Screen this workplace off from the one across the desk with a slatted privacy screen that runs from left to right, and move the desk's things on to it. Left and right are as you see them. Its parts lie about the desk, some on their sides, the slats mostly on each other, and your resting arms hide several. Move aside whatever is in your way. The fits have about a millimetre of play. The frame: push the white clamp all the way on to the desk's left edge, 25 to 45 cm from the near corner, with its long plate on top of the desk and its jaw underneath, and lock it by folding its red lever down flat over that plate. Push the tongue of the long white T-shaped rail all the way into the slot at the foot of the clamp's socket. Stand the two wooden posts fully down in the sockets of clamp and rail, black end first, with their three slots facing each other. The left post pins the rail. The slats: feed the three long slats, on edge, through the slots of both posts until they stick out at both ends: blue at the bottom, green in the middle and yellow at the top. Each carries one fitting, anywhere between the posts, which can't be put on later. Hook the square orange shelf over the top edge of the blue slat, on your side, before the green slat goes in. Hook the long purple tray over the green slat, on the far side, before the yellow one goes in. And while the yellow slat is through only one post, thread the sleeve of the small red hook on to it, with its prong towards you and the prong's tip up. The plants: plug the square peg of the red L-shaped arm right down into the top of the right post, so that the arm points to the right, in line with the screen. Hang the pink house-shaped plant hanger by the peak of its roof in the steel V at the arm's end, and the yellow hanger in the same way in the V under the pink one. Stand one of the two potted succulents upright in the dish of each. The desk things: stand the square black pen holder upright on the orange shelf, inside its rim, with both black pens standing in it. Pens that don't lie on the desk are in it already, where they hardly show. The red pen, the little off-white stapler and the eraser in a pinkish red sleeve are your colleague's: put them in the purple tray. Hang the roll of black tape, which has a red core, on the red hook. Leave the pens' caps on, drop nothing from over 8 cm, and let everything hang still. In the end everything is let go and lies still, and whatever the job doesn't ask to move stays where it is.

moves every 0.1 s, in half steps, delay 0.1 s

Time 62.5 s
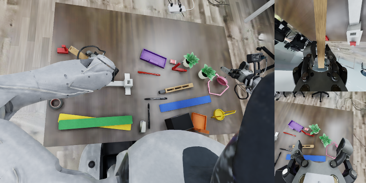C569 R666651334479556580597499526121e662652214 L487681331477578558444539426026e440597258

L478476475516524525490
L478478475516524525490
L478478473516524525490
L476478474516522525490
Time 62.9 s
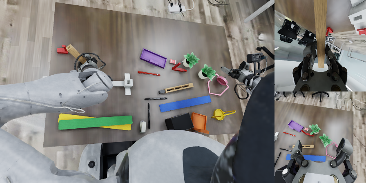C569 R666651334479556580597499526121e662652214 L483675327475565572426535443026e436595252

L476480476516522525490e484478475
L478480475516524525490e484476475
L478478475518524525490
L476482474516522525490
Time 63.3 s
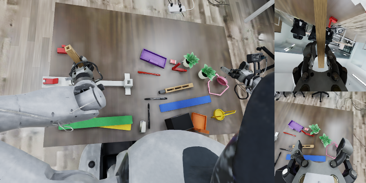C569 R666651334479556580597499526121e662652214 L478669323479548585410525464026e432592245

L474484474516522525490
L476484474516522525490
L474486474516522525490e488478473
L476490474514522523490e492476478
